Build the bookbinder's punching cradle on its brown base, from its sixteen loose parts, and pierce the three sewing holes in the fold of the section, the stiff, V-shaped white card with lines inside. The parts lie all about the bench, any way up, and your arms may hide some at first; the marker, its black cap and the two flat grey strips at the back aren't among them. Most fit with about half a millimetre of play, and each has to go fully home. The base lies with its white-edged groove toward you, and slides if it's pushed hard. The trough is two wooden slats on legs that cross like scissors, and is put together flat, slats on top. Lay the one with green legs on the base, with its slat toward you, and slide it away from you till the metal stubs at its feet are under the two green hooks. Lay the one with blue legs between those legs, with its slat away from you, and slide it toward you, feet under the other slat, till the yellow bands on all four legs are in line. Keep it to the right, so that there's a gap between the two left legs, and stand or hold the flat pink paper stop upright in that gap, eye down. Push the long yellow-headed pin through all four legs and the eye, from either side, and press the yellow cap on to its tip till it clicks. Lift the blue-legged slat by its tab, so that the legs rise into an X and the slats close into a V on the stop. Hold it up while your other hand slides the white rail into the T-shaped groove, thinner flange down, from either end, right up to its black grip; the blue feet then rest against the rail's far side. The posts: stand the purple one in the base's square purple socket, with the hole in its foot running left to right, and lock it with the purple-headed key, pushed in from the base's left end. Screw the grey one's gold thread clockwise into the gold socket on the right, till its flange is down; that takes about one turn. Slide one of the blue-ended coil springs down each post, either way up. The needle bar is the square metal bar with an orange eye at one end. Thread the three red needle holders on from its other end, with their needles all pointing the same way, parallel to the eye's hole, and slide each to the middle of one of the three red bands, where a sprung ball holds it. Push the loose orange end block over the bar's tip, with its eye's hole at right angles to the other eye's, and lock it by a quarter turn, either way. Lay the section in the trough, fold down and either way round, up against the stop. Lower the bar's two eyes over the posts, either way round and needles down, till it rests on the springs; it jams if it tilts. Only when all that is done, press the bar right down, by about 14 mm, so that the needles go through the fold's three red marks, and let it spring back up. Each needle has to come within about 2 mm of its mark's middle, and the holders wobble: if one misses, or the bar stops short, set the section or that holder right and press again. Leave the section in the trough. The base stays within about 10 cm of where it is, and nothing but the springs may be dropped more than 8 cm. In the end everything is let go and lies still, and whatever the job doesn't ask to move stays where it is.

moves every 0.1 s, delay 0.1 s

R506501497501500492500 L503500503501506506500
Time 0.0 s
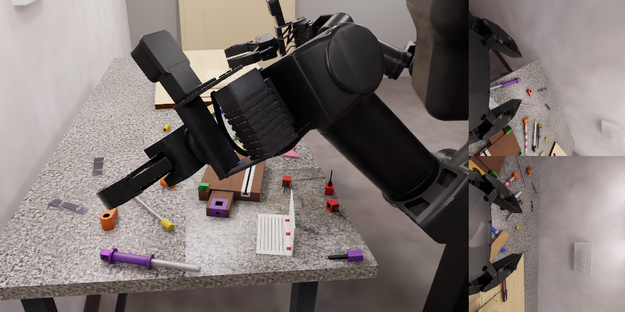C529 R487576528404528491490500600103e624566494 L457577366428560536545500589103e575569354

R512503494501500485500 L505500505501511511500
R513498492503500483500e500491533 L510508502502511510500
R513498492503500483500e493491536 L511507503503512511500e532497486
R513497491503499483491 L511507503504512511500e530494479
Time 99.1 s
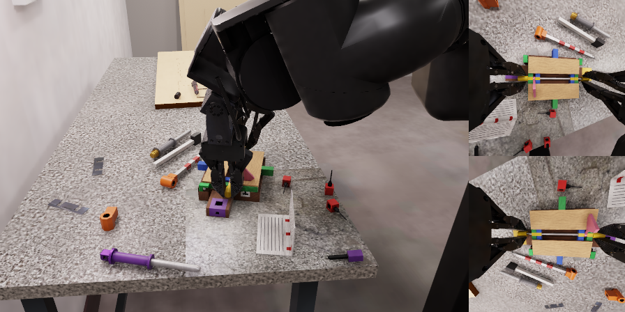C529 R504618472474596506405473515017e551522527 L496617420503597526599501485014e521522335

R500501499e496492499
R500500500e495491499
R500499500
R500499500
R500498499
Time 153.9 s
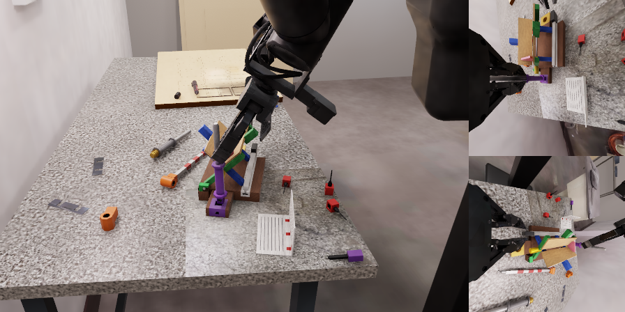C529 R513612473489570429401500515023e582516549 L491593414450586508485500401012e513485341

L501503499
L500502499
L500502499
L500502500
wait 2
L501502500
L502502500
L502502499
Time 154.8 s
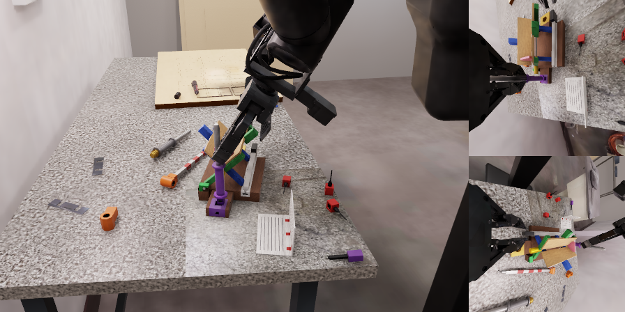C529 R513612473489570429401500515023e582516549 L491593414450586508485500401012e513486342

L502502498
L501502497
L501502497
L500502498
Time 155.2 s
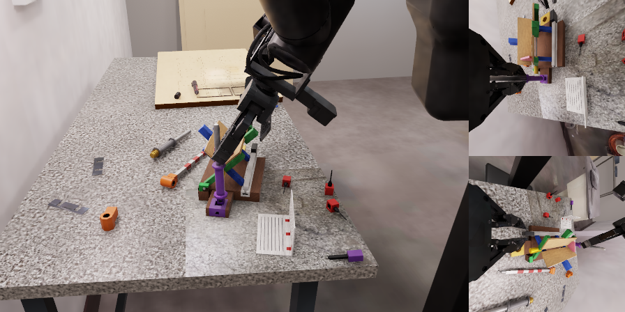C529 R513612473489570429401500515023e582516549 L491593414450586508485501401012e513486342

L499502498
L499502499
L499502500
L500502500
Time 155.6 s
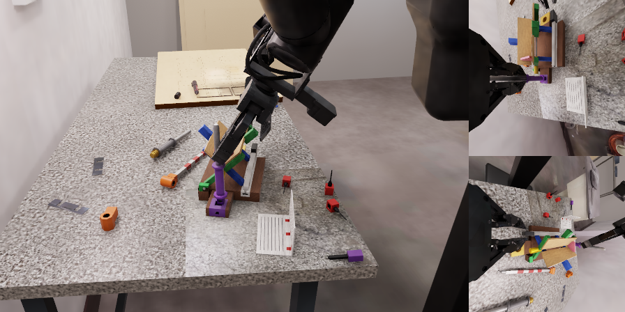C529 R513612473489570429401500515023e582516549 L491593414450586508485500401012e513486341

L501502501
L502502501
L503502500
L503502499
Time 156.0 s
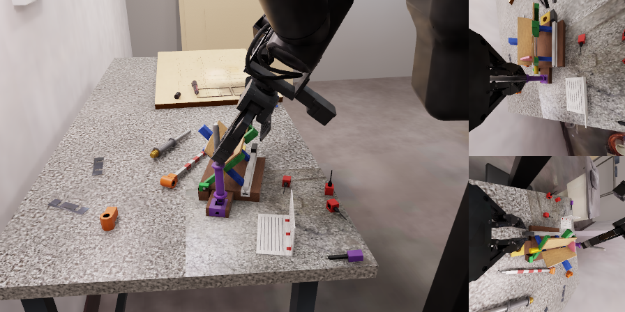C529 R513612473489570429401500515023e582516549 L491593414450586508485500401012e513486342

L504502498
L503502497
L502502496
L501502498
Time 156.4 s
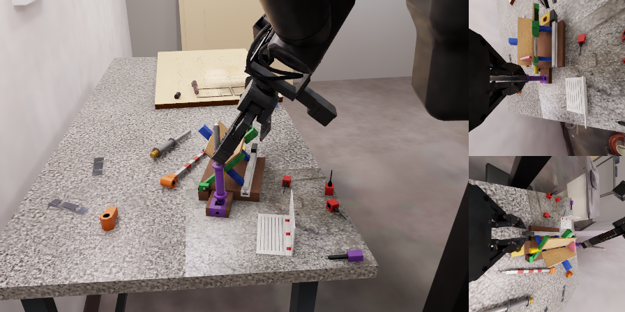C529 R513612473489570429401500515023e582516549 L491593414449586508485501401012e513486342

L500502500
L501503499
L501504499
L500505499
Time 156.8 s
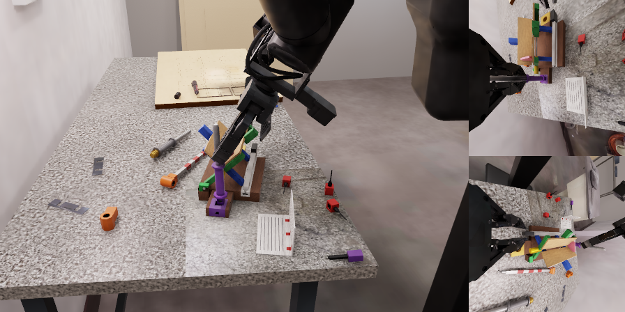C529 R513612473489570429401500515023e582516549 L491593414450586508485500401012e513486342

L500506499
L501506499
L503506499
L504505499
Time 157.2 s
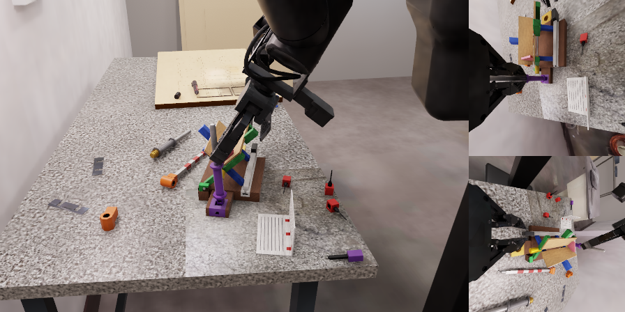C529 R513612473489570429401500515023e582516549 L490593414449586508485500401012e513486342

L504505499
L505505499
L505505499
L505505499
L505505499
L505505499
L505505499
L505505499
L505505499
L505505499
L505503499
L505501499
L504497498
L504494499
L501495500
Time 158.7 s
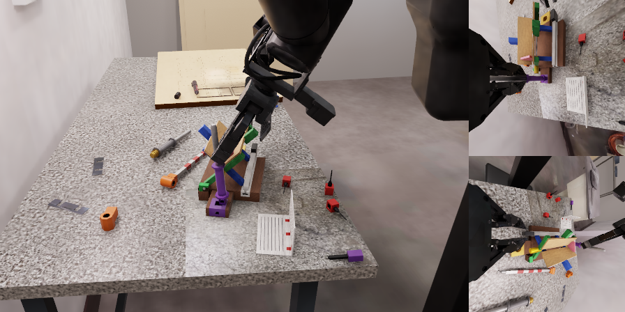C529 R513612473489570429401500515023e582516549 L491593414450586508485500401012e513486342

L500497500
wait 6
L500501500
L501503500
L501504500
L500504500
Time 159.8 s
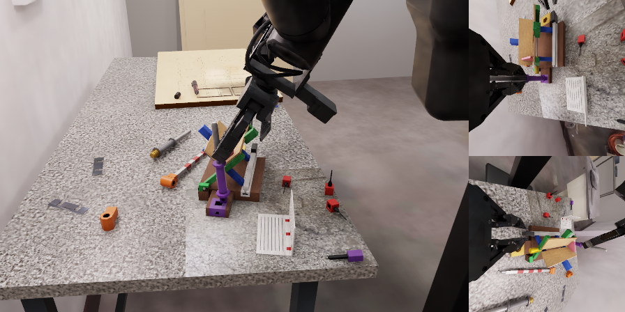C529 R513612473489570429401500515023e582516549 L491592414450586508485500401012e513485341

L499503500
L499502500
L500502500
L499501499
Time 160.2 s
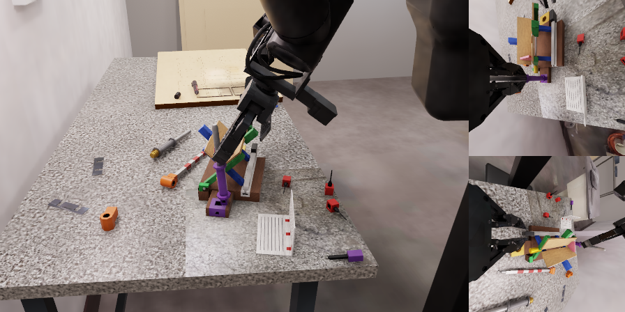C529 R513612473489570429401500515023e582516549 L491593414450586508485500401012e513486341

L499502501
L500502502
L500502501
L500502499
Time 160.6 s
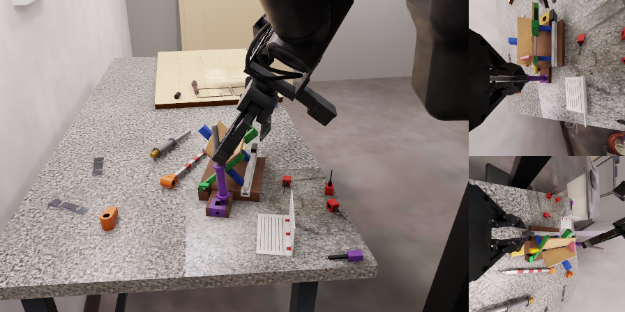C529 R513612473489570429401500515023e582516549 L491593414450586508485500401012e513486341

L500502500
L500503502
L500503501
L500503499
L500505499
L500507499
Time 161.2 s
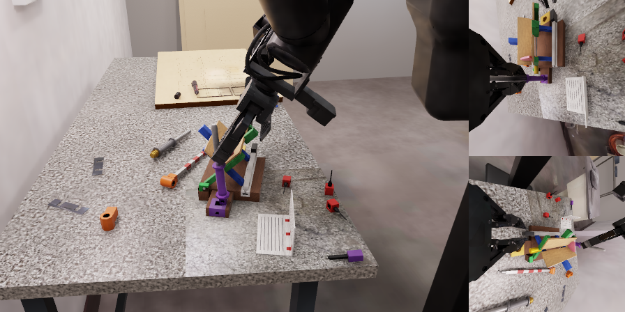C529 R513612473489570429401500515023e582516549 L491593414450586508485500401012e513486342

L500507499
L502506499
L504506499
L504506499
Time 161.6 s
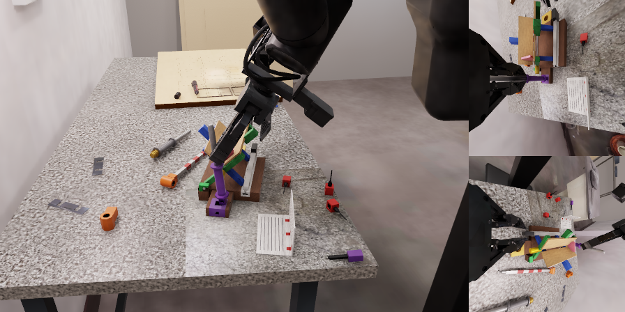C529 R513612473489570429401500515023e582516549 L490593414449586508485501401012e513486342

L504506499
L504506499
L504506499
L505506499
L505506499
L505506499
L504506499
L505506499
L505506499
L505503499
L505501499
L505499499
L504497499
L502498500
hold
